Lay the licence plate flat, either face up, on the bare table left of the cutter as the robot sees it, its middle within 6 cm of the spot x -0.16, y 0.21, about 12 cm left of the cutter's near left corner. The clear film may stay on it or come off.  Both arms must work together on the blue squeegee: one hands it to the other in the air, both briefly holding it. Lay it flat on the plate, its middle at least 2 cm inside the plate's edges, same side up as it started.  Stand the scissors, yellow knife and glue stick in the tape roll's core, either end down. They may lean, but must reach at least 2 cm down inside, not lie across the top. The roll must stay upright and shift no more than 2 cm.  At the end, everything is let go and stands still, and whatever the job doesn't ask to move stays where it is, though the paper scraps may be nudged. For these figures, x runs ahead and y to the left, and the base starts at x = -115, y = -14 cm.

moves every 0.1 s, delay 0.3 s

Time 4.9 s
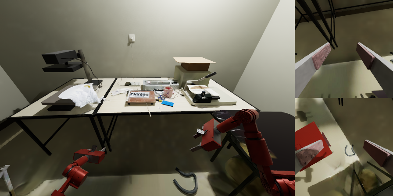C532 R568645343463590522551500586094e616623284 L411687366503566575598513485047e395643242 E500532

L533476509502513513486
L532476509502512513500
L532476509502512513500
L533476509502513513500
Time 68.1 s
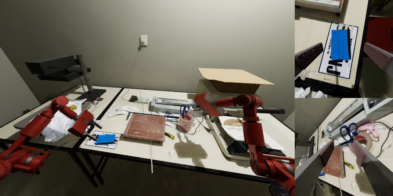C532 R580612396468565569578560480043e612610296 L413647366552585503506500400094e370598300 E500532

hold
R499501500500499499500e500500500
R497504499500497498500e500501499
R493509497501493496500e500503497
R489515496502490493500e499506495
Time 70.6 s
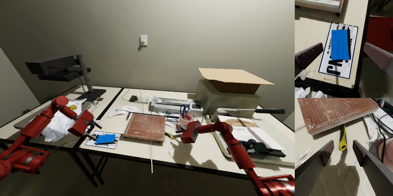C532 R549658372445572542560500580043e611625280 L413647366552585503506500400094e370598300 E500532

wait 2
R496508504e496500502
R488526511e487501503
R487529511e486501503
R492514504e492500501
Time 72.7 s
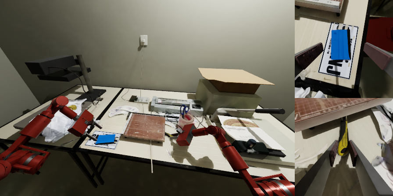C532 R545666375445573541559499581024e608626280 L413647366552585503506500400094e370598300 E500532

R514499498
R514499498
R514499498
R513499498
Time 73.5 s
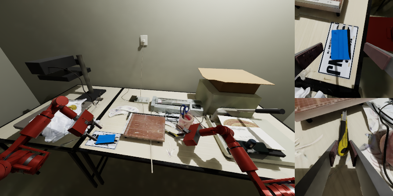C532 R557665373445572541560499580024e614626278 L413647366552585503506500400094e370598300 E500532

R514498498
R514498498
R514499498
R514499498
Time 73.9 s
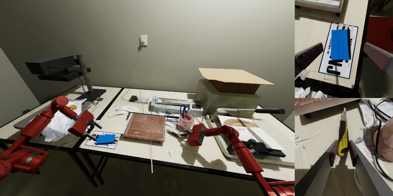C532 R562664372445572541560499580024e617625277 L413647366552585503506500400094e370598300 E500532

R511488499
R509476499
R508473499
R508473500
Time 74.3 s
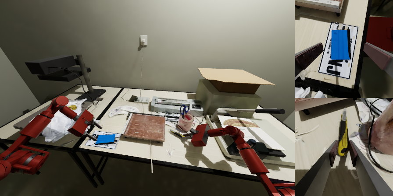C532 R568663371445573541559500581024e621625276 L413647366552585503506500400094e370598300 E500532

R507462505501507500490
R506452511503514500490
R509451517505516500490
R511453521505517500490
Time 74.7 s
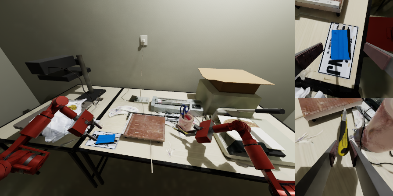C532 R571649372447573544563500577024e623622279 L413647366552585503506500400094e370598300 E500532

R512455525504517500490
R512454528505516500490
R513456529505516500490
R514455530505516500490
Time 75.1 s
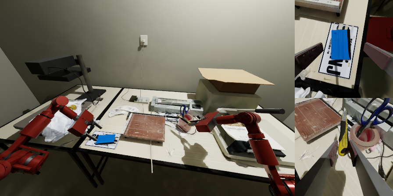C532 R576629380460569560581495559024e623617284 L413647366552585503506500400094e370598300 E500532

R514456531505516500490
R515458532505517500490
R509476518498524517490
R501492505493531535490e467505505
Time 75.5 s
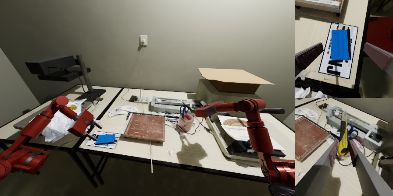C532 R582610393477564573593492536024e618611294 L413647366552585503506500400094e370598299 E500532

R498501500491532540490e463509501
R497501500491532541490
R499500500491532540490
R499500499491532541490
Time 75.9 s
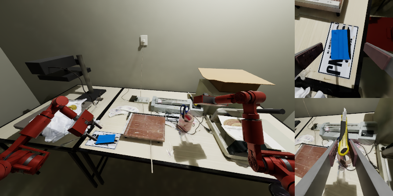C532 R584604398484562577594533493024e607608299 L413647366552585503506500400094e370598299 E500532

R499500500491532540490
R498501500491532541490
R498500500492532540490
R499500500491532540490
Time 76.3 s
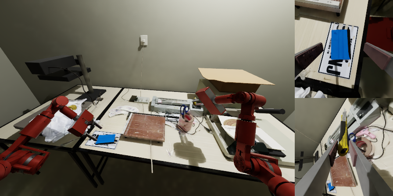C532 R584604398484562576543574448024e594609299 L413647366552585503506500400094e370598299 E500532

R499500500491532540490
R498499500491532541490
R498499500492531540490
R498499500492532540490e483493500
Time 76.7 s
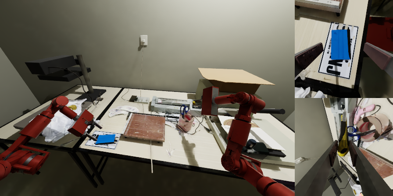C532 R584604398484563576464568436024e581607299 L413647366552585503506500400094e370598299 E500532

R498500500491532541490e488494500
R500500501491532540490
R499499501495518522490
R498498500499504505490e500500500
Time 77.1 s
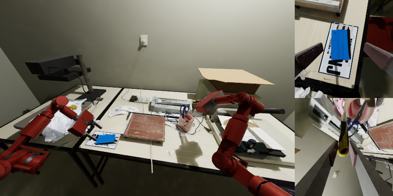C532 R584604398483562576409519464024e572604299 L413647366552585503506500400094e370598299 E500532

Re505502500
hold
hold
hold
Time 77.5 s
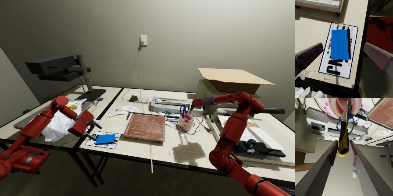C532 R583603398483562577402499479024e569602299 L413647366552585503506500400094e370598299 E500532

R500510503e502504498
R502533509498499500490e504511493
R504559512496499500490e506518488
R506573510495500501490e507523484
R504570505495501501490e506521484
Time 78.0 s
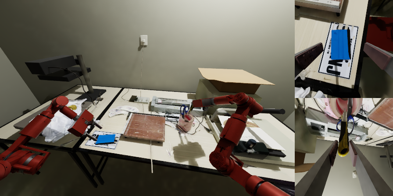C532 R583610400483563576402499478024e570605297 L413647366552585503506500400094e370598299 E500532

R503548502497501501490e504514488
R501519500e502506495
R501503500
hold
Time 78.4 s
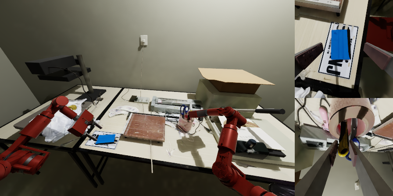C532 R585637402482568571402496479024e572612292 L413647366552585503506500400094e370598299 E500532

hold
hold
R500499500500500500514
R500500500500500500514
R500500500500500500509
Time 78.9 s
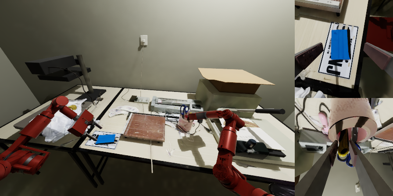C532 R585638402482568571402496479024e573613291 L413647366552585503506500400094e370598299 E500532

hold
hold
hold
R503488487
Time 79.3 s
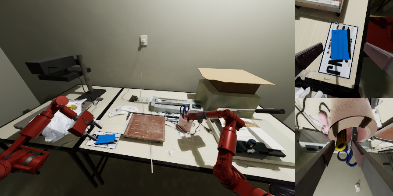C532 R585638402482568571402496479037e572613291 L413647366552585503506500400094e370598299 E500532

R506476474
R506475473497495494492
R504478476495490489492e522498510
R505477477494489488500e526496513
R506477477493489487500
